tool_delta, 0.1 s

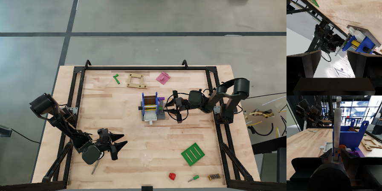R 133 940 349, -97 25 -6, -7 0 100, 21. L -94 906 166, 91 20 35, -40 58 71, 51. Camera 1027, 1 91 42, 100 -1 0

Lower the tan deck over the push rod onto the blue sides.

R500500495500500500501 L500500500500500500501
